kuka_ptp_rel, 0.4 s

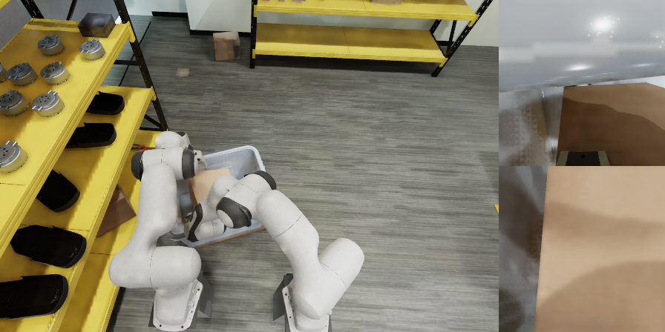R joints 47 66 10 -106 30 190 40, 355 223 259, 13 27 -96, 44 -88 -19, 0. L joints 5 67 3 -86 -10 141 46, 604 335 266, -20 -8 -98, 25 -97 2, 0. Camera -164 -13 1559, 55 1 -84, 5 -100 2

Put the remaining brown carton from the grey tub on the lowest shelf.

R: PTP_REL {A1 -0.33, A2 0.11, A3 0.75, A4 -0.63, A5 -0.19, A6 0.83, A7 -0.16}
R: GRIP(0.4)
L: PTP_REL {A1 0.34, A2 0.76, A3 0.08, A4 1.58, A5 0.09, A6 -0.83, A7 0.19}
